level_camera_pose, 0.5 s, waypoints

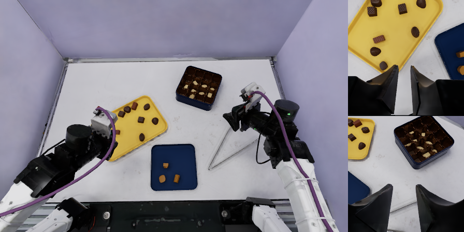R 191 594 303, -55 39 74, 80 0 60, 39. L -222 628 207, 29 68 67, 92 0 -40, 19. Camera 803, -1 90 44, 100 1 0
R548648326445539574580500560039 L444657302529568567592500460019

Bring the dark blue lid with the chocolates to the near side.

L446653302536564567588501452020
